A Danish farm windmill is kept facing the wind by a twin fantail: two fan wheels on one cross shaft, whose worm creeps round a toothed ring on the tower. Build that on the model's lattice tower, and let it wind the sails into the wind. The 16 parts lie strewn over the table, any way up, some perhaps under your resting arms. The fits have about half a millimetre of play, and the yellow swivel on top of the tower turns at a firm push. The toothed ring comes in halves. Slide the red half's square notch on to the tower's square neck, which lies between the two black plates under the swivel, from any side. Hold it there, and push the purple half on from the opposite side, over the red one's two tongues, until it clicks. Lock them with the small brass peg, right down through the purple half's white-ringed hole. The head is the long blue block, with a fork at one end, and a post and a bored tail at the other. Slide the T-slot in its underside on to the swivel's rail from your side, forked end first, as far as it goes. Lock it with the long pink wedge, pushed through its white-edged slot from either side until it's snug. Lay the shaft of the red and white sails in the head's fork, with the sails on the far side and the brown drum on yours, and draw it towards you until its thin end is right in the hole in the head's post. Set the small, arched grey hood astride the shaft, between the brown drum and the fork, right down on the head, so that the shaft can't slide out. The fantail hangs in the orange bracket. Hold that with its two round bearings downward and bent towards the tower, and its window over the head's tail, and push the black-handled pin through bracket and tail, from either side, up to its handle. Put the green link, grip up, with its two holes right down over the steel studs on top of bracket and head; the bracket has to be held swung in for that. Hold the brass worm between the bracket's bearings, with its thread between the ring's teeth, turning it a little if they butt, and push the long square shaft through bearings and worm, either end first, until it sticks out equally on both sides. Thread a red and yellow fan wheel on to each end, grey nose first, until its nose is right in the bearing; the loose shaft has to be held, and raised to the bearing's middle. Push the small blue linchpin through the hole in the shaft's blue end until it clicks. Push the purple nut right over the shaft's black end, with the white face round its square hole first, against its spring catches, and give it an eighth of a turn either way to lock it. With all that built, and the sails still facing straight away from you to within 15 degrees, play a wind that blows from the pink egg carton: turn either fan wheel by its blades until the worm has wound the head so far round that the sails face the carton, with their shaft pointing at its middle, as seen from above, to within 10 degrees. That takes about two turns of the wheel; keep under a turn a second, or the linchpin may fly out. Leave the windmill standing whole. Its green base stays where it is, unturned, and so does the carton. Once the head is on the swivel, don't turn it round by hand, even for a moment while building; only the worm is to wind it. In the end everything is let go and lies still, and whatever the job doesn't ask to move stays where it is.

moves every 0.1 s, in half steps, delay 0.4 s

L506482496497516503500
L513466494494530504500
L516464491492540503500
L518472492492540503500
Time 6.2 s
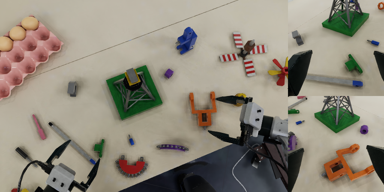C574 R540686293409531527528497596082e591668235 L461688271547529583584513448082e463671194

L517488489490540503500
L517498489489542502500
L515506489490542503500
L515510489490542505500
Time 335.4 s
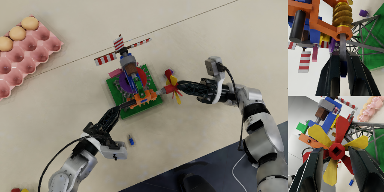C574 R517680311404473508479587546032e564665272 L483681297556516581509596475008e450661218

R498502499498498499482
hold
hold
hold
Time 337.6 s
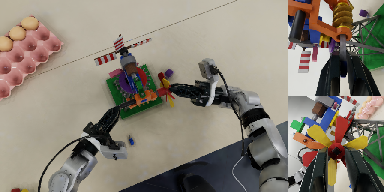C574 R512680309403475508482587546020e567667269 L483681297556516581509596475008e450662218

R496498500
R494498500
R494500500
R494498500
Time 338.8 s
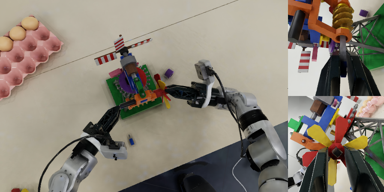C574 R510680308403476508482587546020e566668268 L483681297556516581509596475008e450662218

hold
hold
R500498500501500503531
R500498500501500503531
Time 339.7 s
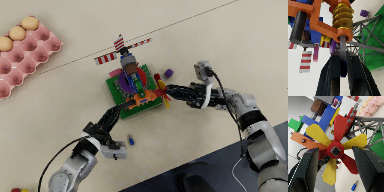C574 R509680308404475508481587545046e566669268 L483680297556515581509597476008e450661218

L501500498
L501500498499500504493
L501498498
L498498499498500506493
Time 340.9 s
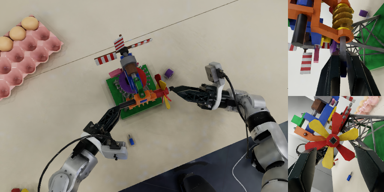C574 R519685306402483509490587548049e572668266 L483680296556517581507597475008e450661218

R507510509525506462489
R506512511524506460489
R505514515524506460494
R507516515523506462500
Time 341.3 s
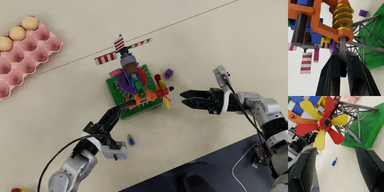C574 R521687304400501509506581559049e579667262 L483680296556517581506597475008e450661218

R506516517523508462500
R507516520524508460500
R507516520522506459500
R506516524522506459500
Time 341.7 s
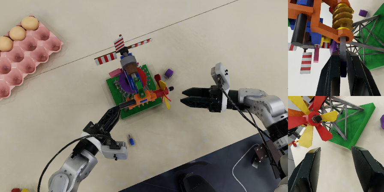C574 R522689306404524513526567569039e582664261 L483680296556517581506597475008e450661218

R505516526524506460500
R505518527524506460500
R505518532524506460500
R504518536523508457500
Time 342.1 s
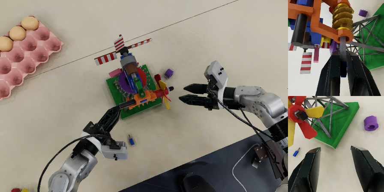C574 R522692310412543521542549576039e583662262 L483680296556517581506597475008e450661218

R501518541521508461500
R500516540519506467500
R503516537515506472500
R510514525509506482500
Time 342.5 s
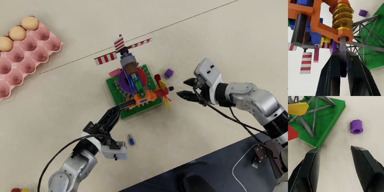C574 R522695315425559530553526581039e581660266 L483680296556517581506597475008e450661218

R505514519504506489500
R502512518503504493500
R497510518504504495500
R500510517504504495500
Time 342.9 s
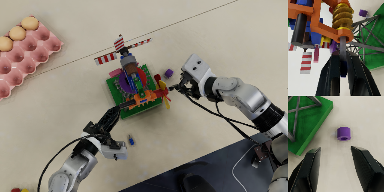C574 R520697320437568538557507582039e576660270 L483680296556517581506597475008e450661218

R495508518506504496500
R495506519506502496500
R498504516503502497500
R502502511
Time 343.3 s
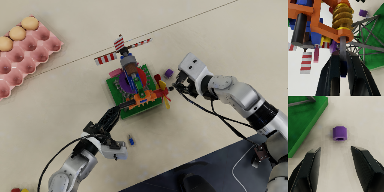C574 R520700322441570539558504581039e573660271 L483680296556517581506597475008e450661218

R502498507
R502496507
R502496507
R502496507
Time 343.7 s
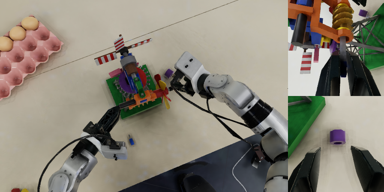C574 R519701324442571540559501581039e571660272 L483680296556517581506597475008e450661218

R500496504
R500496504
R499496502
hold
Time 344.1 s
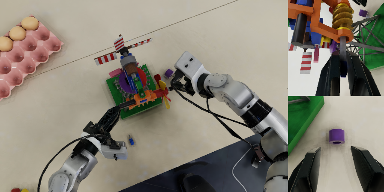C574 R519701324443571541559501581039e571660272 L483680296556517581506597475008e450661218

hold
hold
hold
R494510504
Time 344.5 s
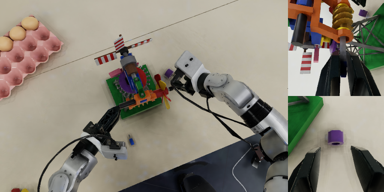C574 R519701325443571541559501581039e571660272 L483680296556517581506597475008e450661218

R488518508501502498500
R489522513
R495518509
R498514510
R495514509
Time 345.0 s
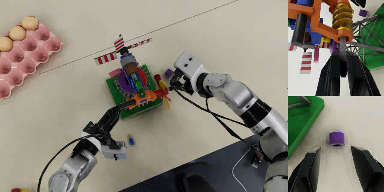C574 R518702326442570541559501580039e570661273 L483680296556517581506597475008e450661218

R493514508
R493514506
R496510505
R497508503
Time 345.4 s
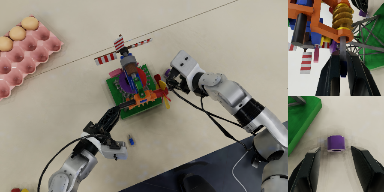C574 R517704327443571542560500580039e567661273 L483680296556517581506597475008e450661218

R497506503
R497506503
R497504501
hold
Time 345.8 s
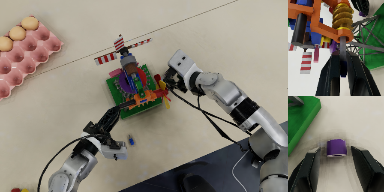C574 R515706328443571543560500580039e565662274 L483680296556517581506597475008e450661218

R498502499500498500462
R498502499500498500462
R498502499500498500476
R500502500500498500478
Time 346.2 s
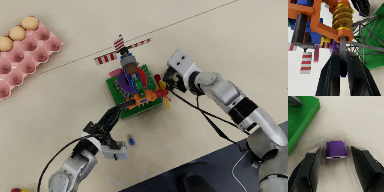C574 R515706328444571543560500580039e564662274 L483680296556517581506597475008e450661218

R500502500500500500478
R501502498500500500478
hold
hold
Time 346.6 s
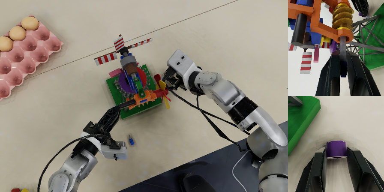C574 R515706329443570542560500580024e564662274 L483680296556517581506597475008e450661218

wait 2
R503476499
R502450501
R502430494511492498490
R501420492527484497490
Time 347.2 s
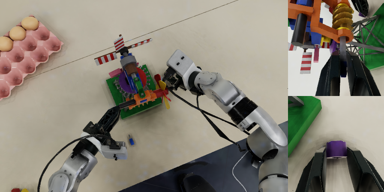C574 R514706328443570542559500580024e565662274 L483680296556517581506597475008e450661218

R501434485536478496490
R500452483537476497490
R501460487539476498490
R502462490542476497490
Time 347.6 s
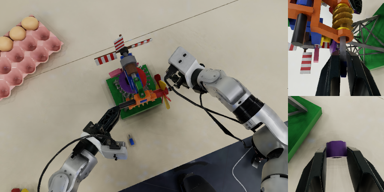C574 R516699328444570543557495582024e568659274 L483680296556517581506597475008e450661218

R502466488542476497490
R502468488542476497490
R504470489545474496490
R504470489545474496490
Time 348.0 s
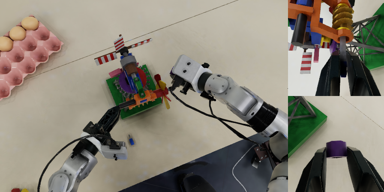C574 R517692325439563549545477586024e576658271 L483680296556517581506597475008e450661218

R504472489543476495490
R504472489542476497490
R506474490543476495490
R507476488543476495490
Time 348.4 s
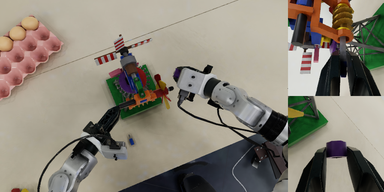C574 R519688322434553553531455584024e582657268 L483680296556517581506597475008e450661218

R509480488543476495490
R511484487541476494490
R511484487541476494490
R513486488541476494490
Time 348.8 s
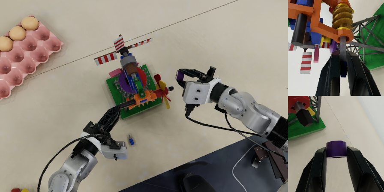C574 R520684319426540554516433572024e586655264 L483680296556517581506597475008e450661218

R513490488541478494490
R514494486540478492490
R510500485540478492490
R508504484540478492490
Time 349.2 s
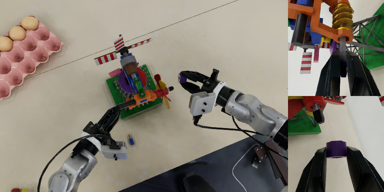C574 R521682317420531552506419558024e588654262 L483680296556517581506597475008e450661218

R499508485526486495490
R494506489512492496490
R490502494
R489500496
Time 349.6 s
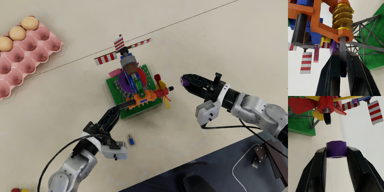C574 R522680315414522546495407536024e589654261 L483680296556517581506597475008e450661218

R486498497502500501490
R486498497
R490500498503500499490
hold
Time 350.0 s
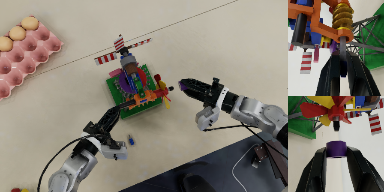C574 R520681312412520543492404527024e588655261 L483680296556517581506597475008e450661218

hold
hold
hold
hold
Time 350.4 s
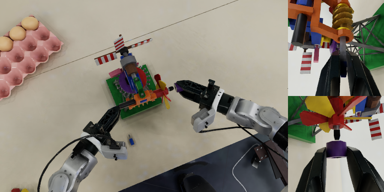C574 R518681311412520543491404526024e588656262 L483680296556517581506597475008e450661218

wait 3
R502498501
R500498500502502501490
hold
R498498499504502501490
R496498499
R496498499
hold
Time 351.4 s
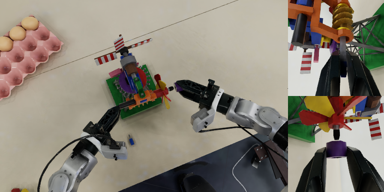C574 R518681312412520543491404526024e588656262 L483680296556517581506597475008e450661218

R497498497504500501490
R497498497
R497498497
R494500498
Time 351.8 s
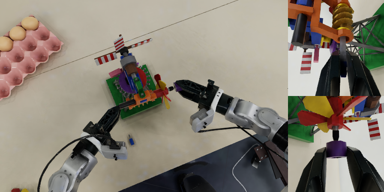C574 R517681312412519544492403525024e588656261 L483680296556517581506597475008e450661218

R493500497
R493500495
R491500495
R491502495
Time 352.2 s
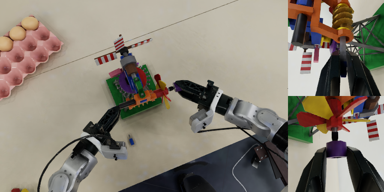C574 R517680311412517545493403523024e588657261 L483680296556517581506597475008e450661218

R490502494
R490500494
R490500494
R490500494
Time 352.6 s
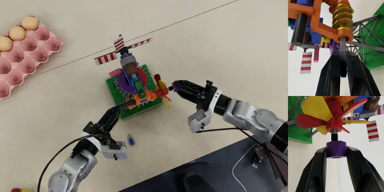C574 R516680311413517545493403523024e587657261 L483680297556517581506597475008e450661218

R488500491
R490500494
R490498494
R490500494
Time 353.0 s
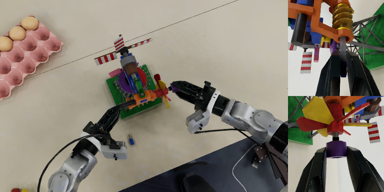C574 R515681311413518545493403524024e587658261 L483680297556517581506597475008e450661218

R488500491
R486498491
R487496489
R486496486501494503490
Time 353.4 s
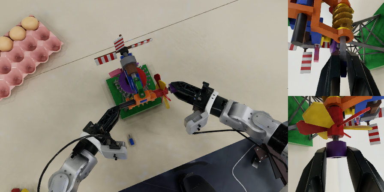C574 R514681311413518546493403524024e587658261 L483680297556517581506597475008e450661218

R484496485500492504490 L503500499
R485496484500492504490 L503500499
R487496484500492504490 L505500498
R487496484501494503490 L505500498
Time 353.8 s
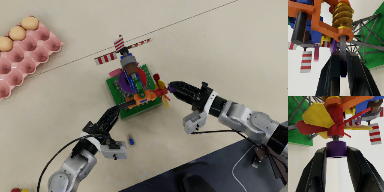C574 R514681311413518547492403524024e587658261 L483680297556518581506597475008e450661218

R487496484499494502490 L504500500
R487496484499492502490
R487496484499492504490 L503500499
R487496484499492504490 L503500499
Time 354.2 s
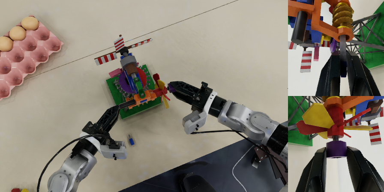C574 R514681311413518547493403523024e587659261 L482680297555518581506597475008e450661218

R489496485499492504490 L504500500
R492496488499494502490 L504500500
R496498494499496502490
R498498495
R501498498
R506500502497494501490
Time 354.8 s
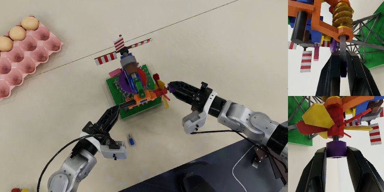C574 R514681311414518547492403523024e587658261 L482680297555518581506597475008e450661218

R507500505497494501490
R505500504
R503500503
R502500505
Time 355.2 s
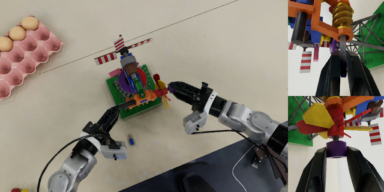C574 R514681311413518546492403523024e587658261 L483680297556518581506597475008e450661218

R502500505
R502500505
R503500503
R503500503
